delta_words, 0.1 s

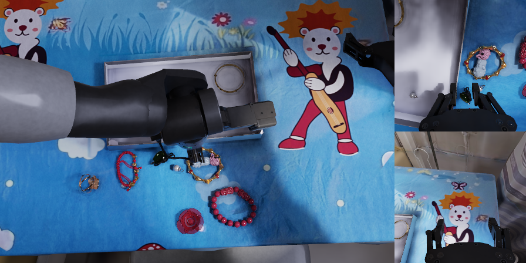R 287 692 369, -10 56 82, 99 -3 15, 72. L -10 844 229, 0 99 13, 22 13 -97, 24. Camera 906, 0 96 29, 100 0 0

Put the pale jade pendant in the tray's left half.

L right 8 down 3 near 9 tipaway 1 cw 2 tipleft 1 open 1
